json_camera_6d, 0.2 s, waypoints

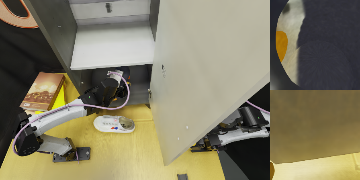R 204 173 651, -87 28 40, -2 -84 54, 94. L -78 -44 819, 31 -51 81, 94 29 -18, 68. Camera 927, -2 -55 -84
{"right": {"position": [0.204, 0.173, 0.651], "rotation": [-0.487, -0.465, -0.740, -0.021, -0.840, 0.542], "gripper": 0.094}, "left": {"position": [-0.078, -0.044, 0.819], "rotation": [0.144, -0.812, -0.566, 0.941, 0.289, -0.175], "gripper": 0.068}}

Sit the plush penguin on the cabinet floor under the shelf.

{"right": {"position": [0.204, 0.173, 0.651], "rotation": [-0.486, -0.465, -0.740, -0.022, -0.840, 0.543], "gripper": 0.094}, "left": {"position": [-0.078, -0.062, 0.828], "rotation": [0.104, -0.807, -0.581, 0.951, 0.252, -0.181], "gripper": 0.064}}
